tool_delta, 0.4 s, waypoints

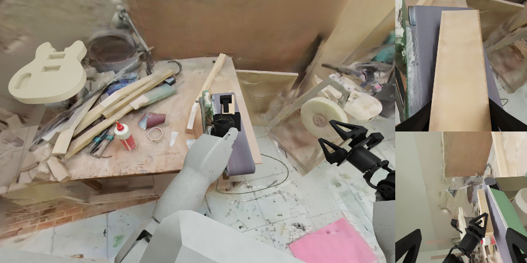R 415 529 327, -46 15 87, 8 99 -13, 89. L 130 665 480, 22 67 71, 97 -21 -10, 52. Base. Head 24 58. Camera 968, 0 85 53, 100 0 0

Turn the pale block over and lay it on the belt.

R497509551507505501494 L511503487478496479460 B500500500
